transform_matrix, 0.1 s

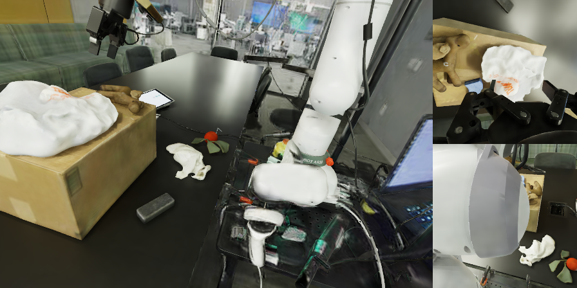R 619 158 482, 18 32 -93, -26 93 27, 88. Camera 162 653 629, 18 -83 -53, -95 -29 14
matrix: -0.948 -0.262 0.182 0.619 -0.194 0.927 0.320 0.158 -0.252 0.268 -0.930 0.482; gripper: 0.088

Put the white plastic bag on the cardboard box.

done
